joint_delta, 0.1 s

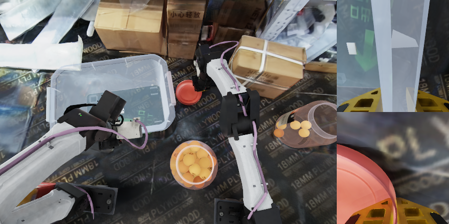R joints 17 174 146 -64 0 3, 495 -123 25, -4 -1 -100, 24 -97 1, 2. L joints -21 83 43 -46 -2 55, 220 192 209, 8 1 -100, -97 -24 -8, 22. Camera 142 0 844, 26 3 -96, 10 -100 0

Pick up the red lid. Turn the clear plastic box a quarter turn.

R496408439492501525498 L536474476492502527478
